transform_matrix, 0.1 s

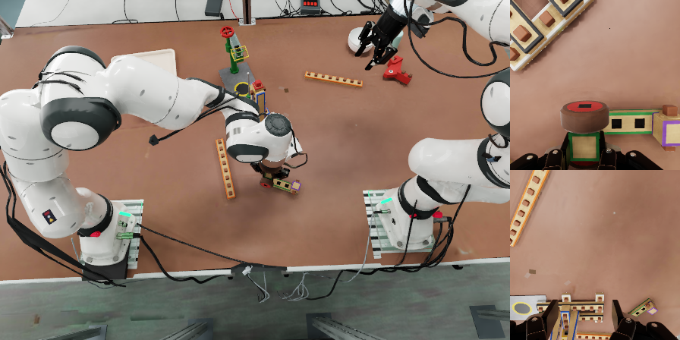R 422 -376 302, -15 33 -93, -95 -30 4, 63. L 126 -51 62, 1 1 -100, -39 -92 -2, 32. Camera -257 11 1030, 39 -1 -92, -5 -100 -1
right matrix: 0.269 -0.952 -0.146 0.422 -0.894 -0.303 0.330 -0.376 -0.358 0.042 -0.933 0.302; gripper: 0.063
left matrix: 0.920 -0.392 0.008 0.126 -0.392 -0.920 0.014 -0.051 0.002 -0.016 -1.000 0.062; gripper: 0.032

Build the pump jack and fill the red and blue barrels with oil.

right matrix: 0.267 -0.953 -0.145 0.422 -0.894 -0.301 0.332 -0.375 -0.360 0.041 -0.932 0.302; gripper: 0.062
left matrix: 0.920 -0.391 -0.002 0.124 -0.391 -0.920 0.008 -0.060 -0.005 -0.007 -1.000 0.050; gripper: 0.000
